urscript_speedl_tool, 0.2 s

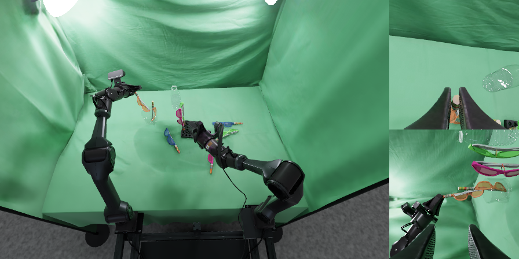R -27 793 510, -61 17 77, 7 98 -17, 28. L -322 784 726, 21 68 70, 96 -29 -1, 9. Camera 1026, -1 85 53, 100 2 0

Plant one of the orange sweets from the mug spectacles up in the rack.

speedl(in_tool([0.000, 0.000, 0.000, 0.00, 0.00, 0.00]), a=5) # right
rq_move(184) # right
speedl(in_tool([-0.005, 0.045, -0.122, -0.04, 0.08, -0.03]), a=5) # left
rq_move(255) # left
